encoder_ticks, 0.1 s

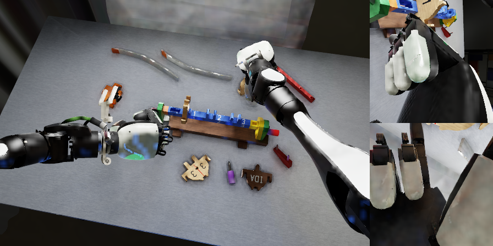R joints -23 -108 120 -66 -17 -5, 626 -118 15, -1 17 -98, -100 -7 0, 89, tips 35 133 69, 38 18 82, 24 77 -1, 40 74 -13, 55 71 -26. L joints 56 -51 62 -131 48 -94, 430 156 60, 49 -1 -87, 0 -100 1, 88, tips 13 -131 84, 17 -18 93, 15 -74 14, 32 -73 3, 49 -72 -7. Camera 152 16 750, 40 6 -92, 14 -99 0
1784,823,3418,1293,1850,1988,89,35,133,69,38,18,82,24,77,-1,40,74,-13,55,71,-26,2680,1465,2756,552,2593,984,88,13,-131,84,17,-18,93,15,-74,14,32,-73,3,49,-72,-7

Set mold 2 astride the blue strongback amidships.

1784,823,3417,1292,1850,1988,87,35,132,69,38,18,82,24,77,-1,40,74,-13,55,71,-26,2680,1465,2756,552,2593,984,94,14,-130,84,18,-19,93,15,-74,13,32,-73,3,49,-72,-7
